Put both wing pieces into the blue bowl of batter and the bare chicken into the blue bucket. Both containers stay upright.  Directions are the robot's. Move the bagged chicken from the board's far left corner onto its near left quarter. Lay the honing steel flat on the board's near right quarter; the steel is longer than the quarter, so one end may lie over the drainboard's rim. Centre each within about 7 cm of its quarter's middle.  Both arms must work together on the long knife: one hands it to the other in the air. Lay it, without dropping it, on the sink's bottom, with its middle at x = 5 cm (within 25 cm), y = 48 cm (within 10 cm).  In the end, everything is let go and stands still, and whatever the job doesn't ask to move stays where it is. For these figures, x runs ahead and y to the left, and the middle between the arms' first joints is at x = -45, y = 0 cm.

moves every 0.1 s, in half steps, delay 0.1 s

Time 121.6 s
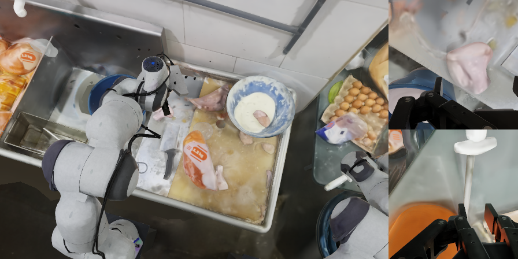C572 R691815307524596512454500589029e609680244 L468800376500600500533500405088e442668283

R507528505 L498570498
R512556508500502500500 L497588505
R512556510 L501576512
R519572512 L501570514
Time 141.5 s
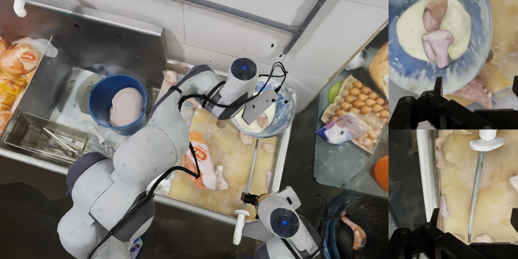C572 R561770272506597522404500528088e608673155 L544756358512599510427516433088e455664268

hold
hold
hold
hold
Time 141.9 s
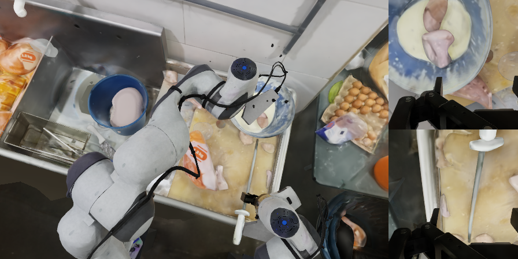C572 R561770272506597522404500528088e608673155 L544756358512599510427516433088e455664268

done
